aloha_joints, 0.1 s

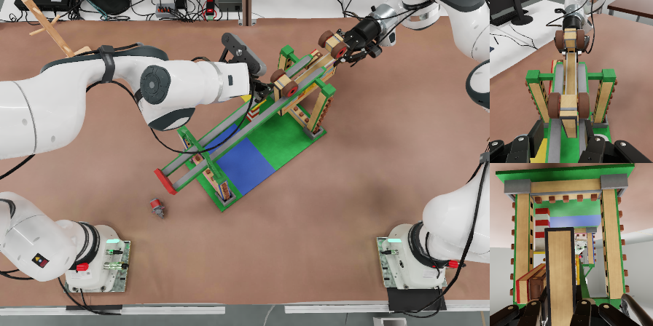R joints -22 59 38 -67 33 79 61, 588 -279 231, -59 77 -26, -79 -61 1, 32. L joints -37 -2 -15 -132 21 180 -20, 399 -32 374, 47 -61 -64, -79 -61 0, 50. Camera -87 15 1036, 35 1 -94, -1 -100 -1
[-0.644, -0.038, -0.269, -2.303, 0.360, 3.137, -0.354, 0.57, -0.392, 1.036, 0.661, -1.165, 0.567, 1.380, 1.069, 0.36]

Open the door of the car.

[-0.644, -0.038, -0.269, -2.303, 0.360, 3.137, -0.354, 0.57, -0.389, 1.041, 0.659, -1.152, 0.562, 1.374, 1.071, 0.00]
